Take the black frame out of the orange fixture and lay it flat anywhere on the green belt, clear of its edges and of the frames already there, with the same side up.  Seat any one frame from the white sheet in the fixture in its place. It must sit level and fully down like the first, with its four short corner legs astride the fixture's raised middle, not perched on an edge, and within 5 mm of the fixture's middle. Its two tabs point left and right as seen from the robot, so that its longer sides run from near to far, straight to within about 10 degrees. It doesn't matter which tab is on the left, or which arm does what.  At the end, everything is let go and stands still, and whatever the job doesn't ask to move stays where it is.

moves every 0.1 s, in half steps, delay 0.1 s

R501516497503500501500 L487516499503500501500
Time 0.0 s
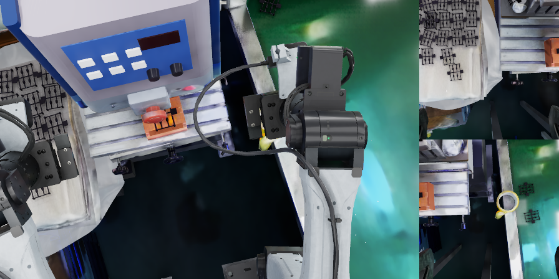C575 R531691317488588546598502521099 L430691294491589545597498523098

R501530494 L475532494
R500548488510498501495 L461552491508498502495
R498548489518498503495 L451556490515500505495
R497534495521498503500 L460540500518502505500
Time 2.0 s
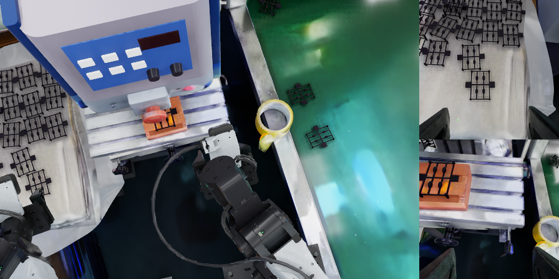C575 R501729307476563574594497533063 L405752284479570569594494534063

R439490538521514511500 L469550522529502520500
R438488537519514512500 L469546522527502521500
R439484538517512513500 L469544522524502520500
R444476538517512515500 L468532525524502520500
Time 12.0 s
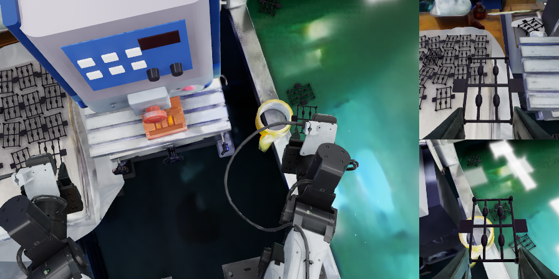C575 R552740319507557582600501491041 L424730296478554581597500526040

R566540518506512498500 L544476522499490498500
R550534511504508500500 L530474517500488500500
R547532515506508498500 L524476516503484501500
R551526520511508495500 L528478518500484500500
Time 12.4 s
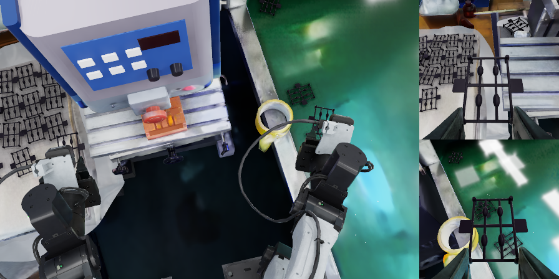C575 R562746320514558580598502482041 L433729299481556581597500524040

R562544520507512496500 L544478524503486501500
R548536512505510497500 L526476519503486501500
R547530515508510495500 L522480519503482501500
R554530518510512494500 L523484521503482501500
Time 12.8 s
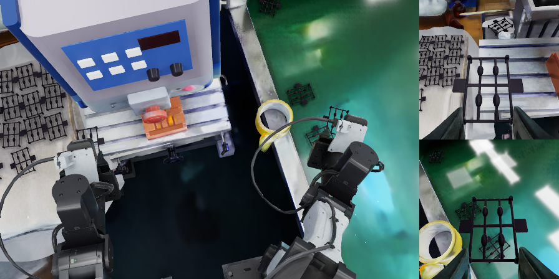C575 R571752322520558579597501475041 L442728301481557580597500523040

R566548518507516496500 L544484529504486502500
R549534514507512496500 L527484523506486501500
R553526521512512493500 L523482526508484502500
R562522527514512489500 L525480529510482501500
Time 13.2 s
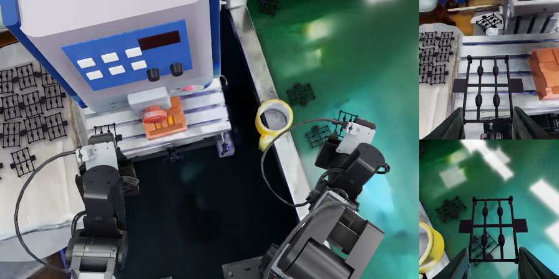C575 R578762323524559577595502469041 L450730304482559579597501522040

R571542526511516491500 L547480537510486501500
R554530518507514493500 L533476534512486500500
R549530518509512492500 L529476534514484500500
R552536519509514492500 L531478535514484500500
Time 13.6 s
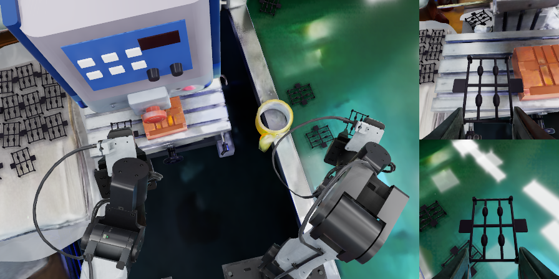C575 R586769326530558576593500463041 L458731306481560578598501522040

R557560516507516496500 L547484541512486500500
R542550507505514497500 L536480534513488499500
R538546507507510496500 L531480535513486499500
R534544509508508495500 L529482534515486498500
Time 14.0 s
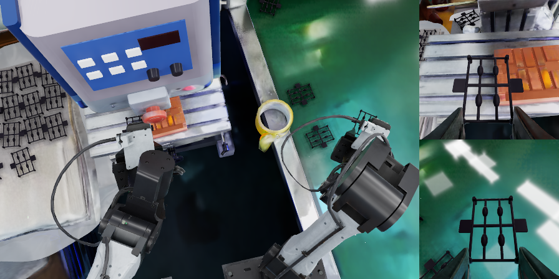C575 R593778328534557574591499459041 L466732310481560578598502522040

R534554509506506498500 L535488537512486500500
R525552503504506500500 L533488534512488500500
R514532500 L519482526513488499500
R507528500 L513480525513488499500
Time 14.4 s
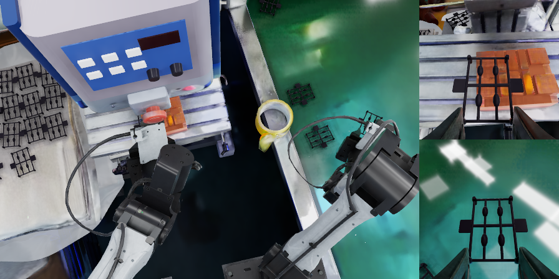C575 R598786329537556574590499456041 L472734313481560578597502523040

R503528498 L512482523512488500500
R502534496 L515486524510490501500
R500532493 L514488522510492501500
R497530492 L510486520510492501500
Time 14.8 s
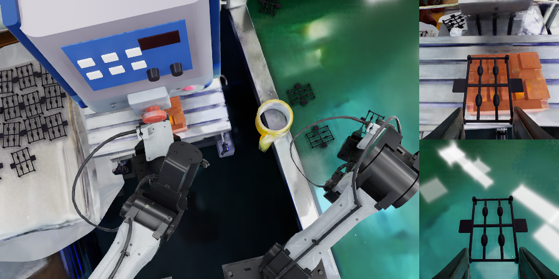C575 R600789330538555575590498456041 L474735314480559578597501524040

R497530492 L510486520510492501500
R496530493 L513486520510492501500
R493532493 L513486520510492501500
R490526492 L509486518510492501500
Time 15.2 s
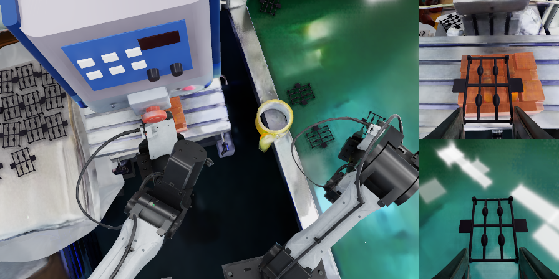C575 R601792330539554574589498455041 L476735315480559578597501524040

R490518492 L503484517510492501500
R489514490 L501482516510492501500
R490514492 L501482513508492502500
R487514491 L501484513508492502500
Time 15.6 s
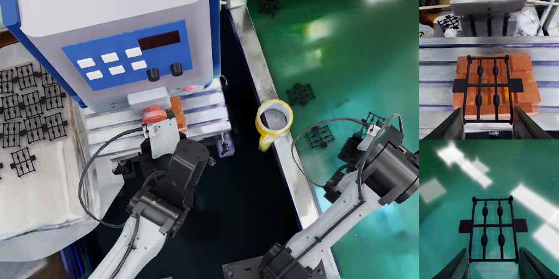C575 R602792330539554574589498455041 L476735316480558579597501524040

R487514491 L501484513508492502500
R487514491 L499488510506494501500
R490510492 L499492506504494500500
R494506494 L499494503
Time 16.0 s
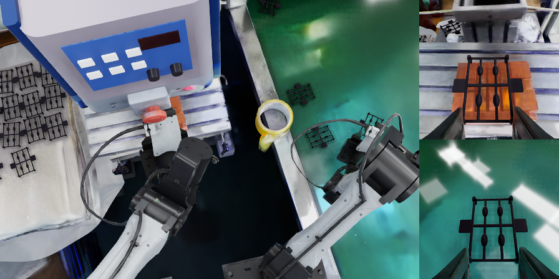C575 R601794330538554575590499456041 L476733317477556580596501527040

R495504496
R498502497
hold
hold
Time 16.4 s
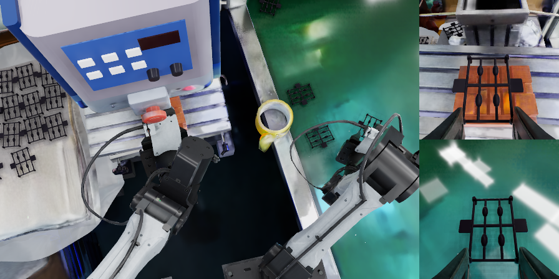C575 R600794329537555575590499456041 L476733317476555580596500528040

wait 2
R500506500 L502504506
R500512500 L502508511
R500516500 L501514513503502501500
R504516502 L502516515
R507510507 L502518511
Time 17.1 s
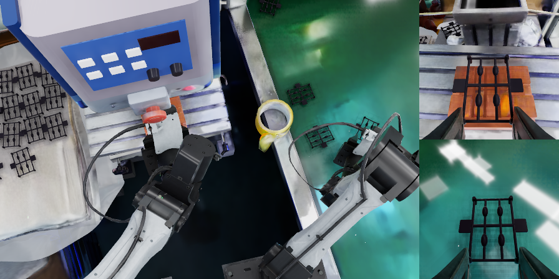C575 R599797328536557574590500456041 L477734319477554581596499528040

R510508508 L499526506
R508502509 L494526499
R507504507 L492530495
R507504507 L491530494
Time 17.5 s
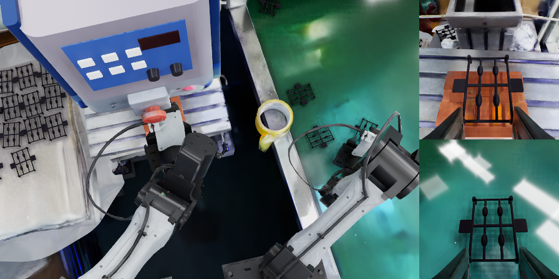C575 R599799328537556574590500456041 L478735321477553582596498528040

R507504507 L491530494
R506504506 L491534494
R507502507 L490534492
R507500507 L490530492
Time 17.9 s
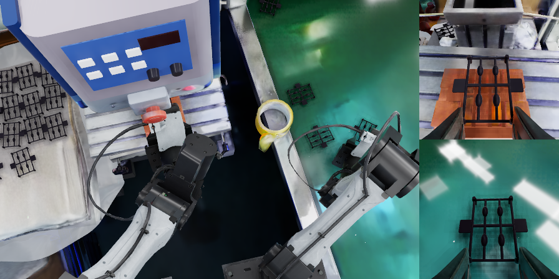C575 R599800329537556574590500456041 L478737321477553582596498528040

R506500506 L490524492
R505500504 L491518494
R505500504 L490518492
R505500504 L489520490495500503500
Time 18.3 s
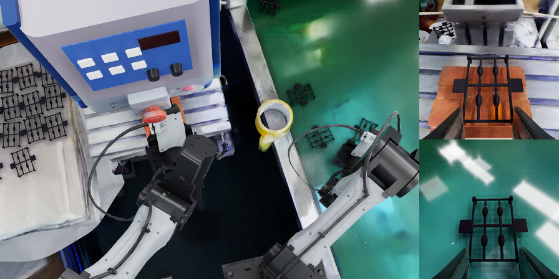C575 R600801329537555575590500456041 L478738321477552582596498528040

R505500504 L490518492495500503500
R502500503 L495512496
L499506498
hold
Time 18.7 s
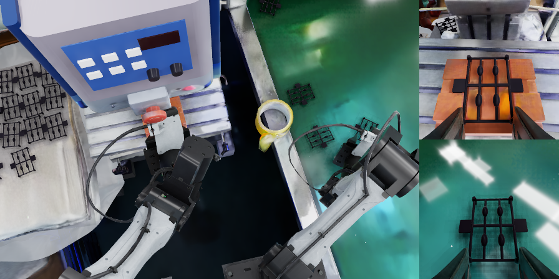C575 R600800329537555575590500456041 L477740320476554581596500528040

hold
hold
R500500500500500500519 L500500500500500500520
R500500500500500500519 L499502498500500500520
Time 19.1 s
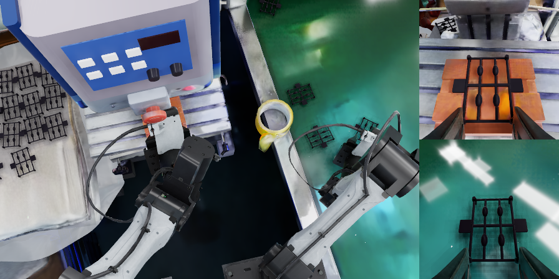C575 R600800329537555575590500456047 L477740320477554581596500528047

R500500500500500500512 L500500500500500500512
L508498502
L508498502
L508498502
R494488487 L510488489
R490476476 L513480475
R484458467 L516470462
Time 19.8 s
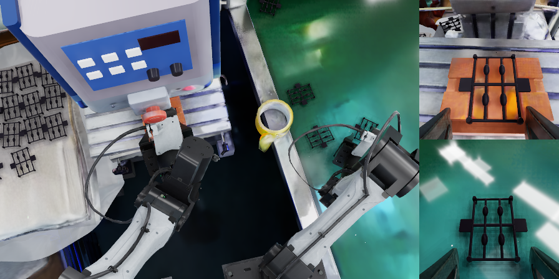C575 R599801327537556574589500455058 L476741319475554581596501529059

R491438475 L516464454
R501422490507498493500 L502468454
R502428496507496493500 L491476459498492504500
R498446494506496494500 L486480464499490506500
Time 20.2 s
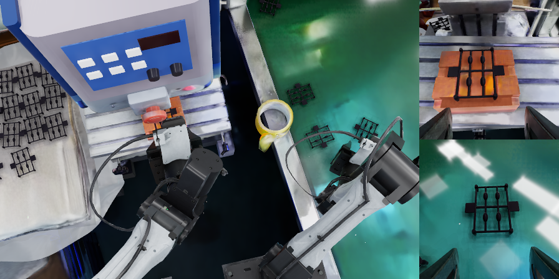C575 R597794323538556574589501454058 L481736313481554582597498524059

R496460493 L485480469499490506500
R496468493 L485478476500488504500
R498466497 L486476481503488505500
R498466497 L488472484505490504500
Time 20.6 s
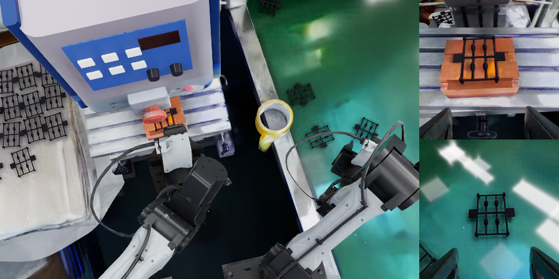C575 R596790321538555574589502454058 L482736309480556580597500524059

R497468495 L488468484507490503500
R496472493 L487464487507490503500
R498478497 L487468491507490503500
R499484498 L487472494507490503500
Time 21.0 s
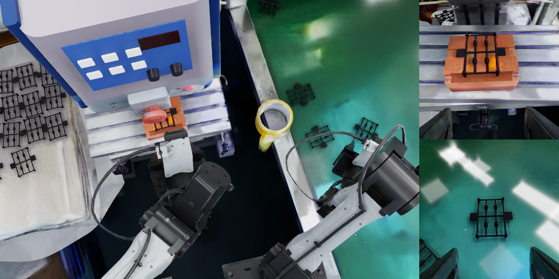C575 R596787320538555575589501454058 L482735307480556580597500524059

R497486499 L486476497507490503500
R498486501 L486476500507492503500
R498486501 L486476500507492503500
R499486503 L486476500507492503500
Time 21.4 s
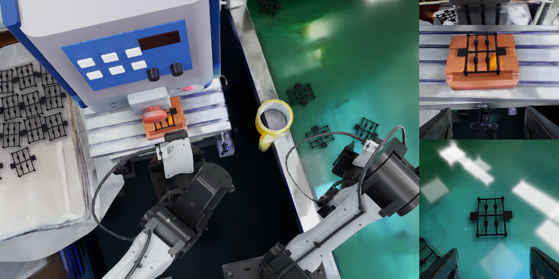C575 R596787320537555574589502454058 L482734307479556580597500525059

R501486502 L488478500506494501500
R500494500 L493484500503496501500
L496494500
hold
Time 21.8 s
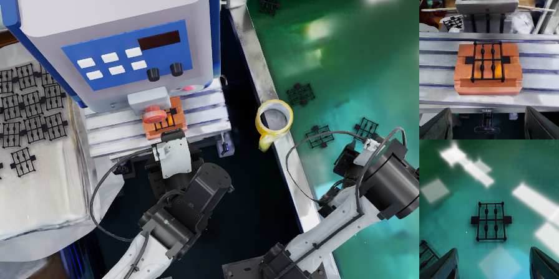C575 R596785321537554575590500455058 L480731307477554581596500528059

hold
hold
hold
hold
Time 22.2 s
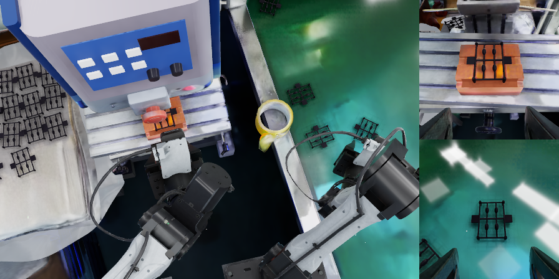C575 R596785321537555575590500456058 L480731307476554581596500528059

hold
hold
hold
hold
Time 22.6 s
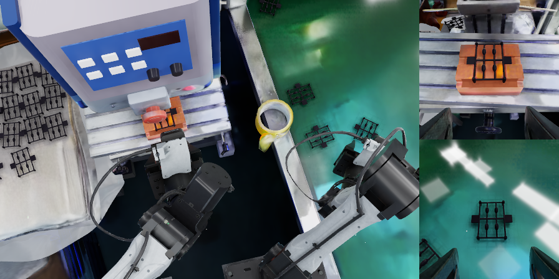C575 R596785321537555575590500456058 L480731307476554581596500528059

hold
hold
hold
hold
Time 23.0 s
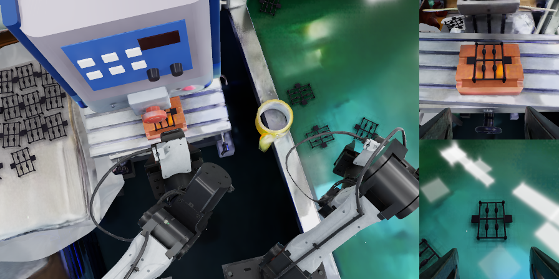C575 R596785321537555575590500456058 L480731307476554581596500528059

hold
hold
hold
hold
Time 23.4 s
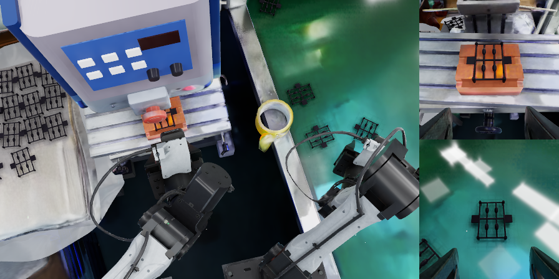C575 R596785321537555575590500456058 L480731307476554581596500528059

done
